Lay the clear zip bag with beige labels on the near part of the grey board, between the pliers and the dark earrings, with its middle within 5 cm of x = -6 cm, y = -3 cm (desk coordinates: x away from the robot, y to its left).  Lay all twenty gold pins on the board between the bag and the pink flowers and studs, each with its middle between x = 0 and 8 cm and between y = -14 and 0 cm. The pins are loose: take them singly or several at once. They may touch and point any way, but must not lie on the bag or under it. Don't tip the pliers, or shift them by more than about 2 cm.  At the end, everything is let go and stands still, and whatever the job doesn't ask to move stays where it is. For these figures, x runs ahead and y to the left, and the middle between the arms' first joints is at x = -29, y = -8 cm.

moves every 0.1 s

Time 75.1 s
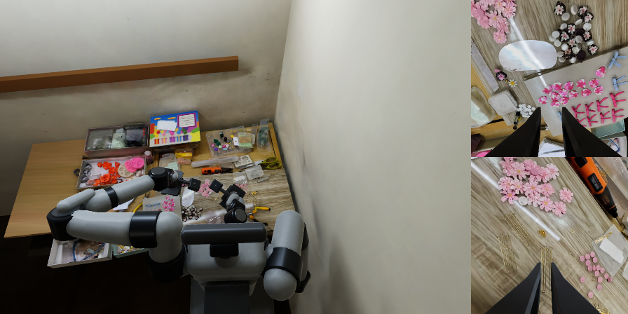C558 R489789387472581551557471577010e549764298 L438771380500600500485500401020e392678318

R501507498498501501500
R501506499498501500500
R501505500498501500500
R501503500e491503494
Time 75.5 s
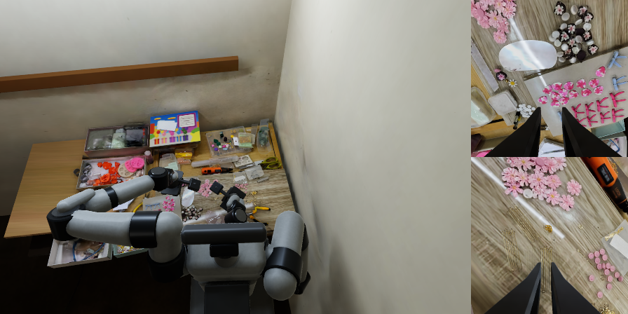C558 R489792385471583548557474578010e548765297 L438771380500600500485500401020e392678318

R501502501499500500500e490503492
R499503500499501501500
R501504501
R501503502499501500500
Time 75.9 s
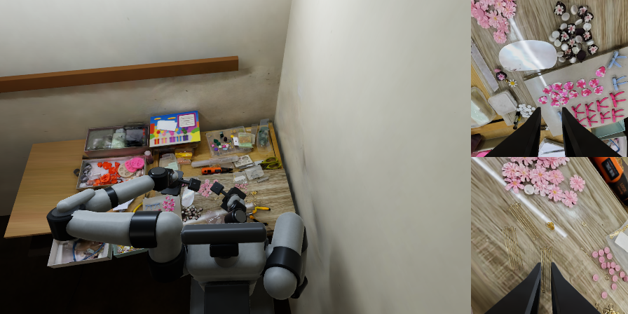C558 R489793385471583547557476578010e546765294 L438771380500600500485500401020e392678318

R500503501
R500502501
R500501502499501501500
R500501502e491502495
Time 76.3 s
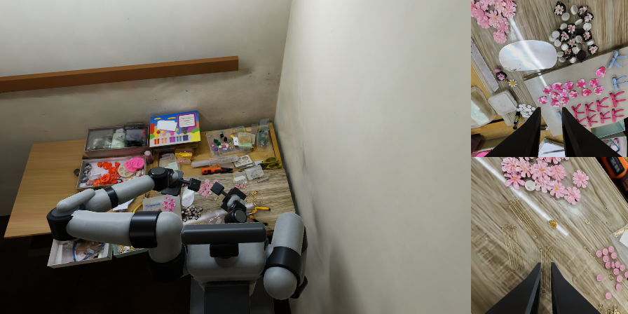C558 R490795384471584546557477579010e546765294 L438771380500600500485500401020e392678318

R500502502e489502493
R500502502
R501503502
R501502502
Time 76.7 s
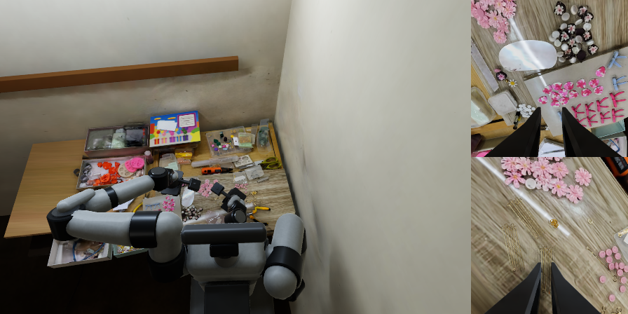C558 R490796384471585545557478579010e543766292 L438771380500600500485500401020e392678318

R500502502
R500501502
R501499503
R501499503
R501499503
R501499503
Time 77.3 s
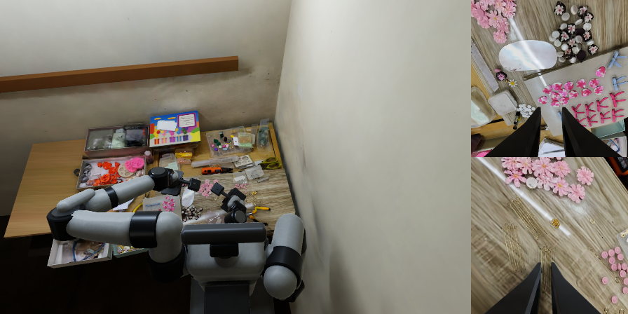C558 R489797384471585544557479579010e543766292 L438771380500600500485500401020e392678318

R501499502
hold
hold
R500501500
hold
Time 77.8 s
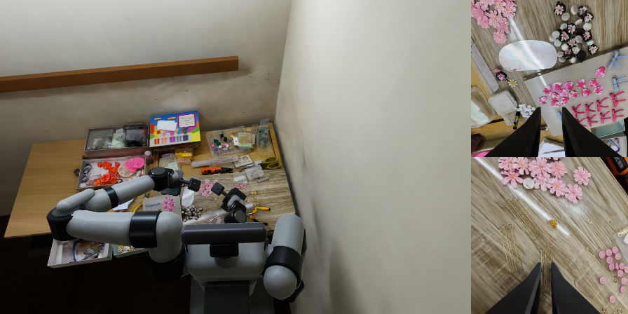C558 R490797385471584545558478578010e543766292 L438771380500600500485500401020e392678318

R500501500500500500510
R500500500500500500510
R500498500500500500507
R499497500
